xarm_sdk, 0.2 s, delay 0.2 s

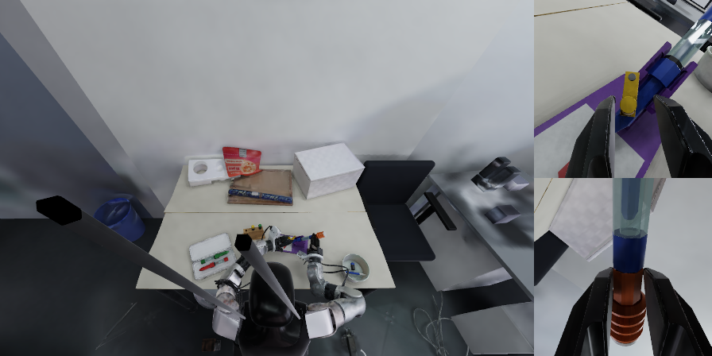R 341 -210 133, 99 -15 -2, 11 67 73, 17. L 356 -95 69, 37 -90 -24, -78 -44 45, 23. Camera -77 16 1019, 66 0 -75, 1 -100 0
right.set_servo_cartesian([341.3, -209.8, 133.1, 91.3, 42.7, 82.3])
right.set_gripper_position(175)
left.set_servo_cartesian([356.2, -95.0, 69.4, 118.0, -59.4, -1.9])
left.set_gripper_position(236)

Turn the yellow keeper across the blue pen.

right.set_servo_cartesian([341.4, -209.9, 133.3, 91.3, 42.8, 82.3])
right.set_gripper_position(0)
left.set_servo_cartesian([343.5, -110.8, 83.5, 116.4, -58.9, -1.0])
left.set_gripper_position(232)
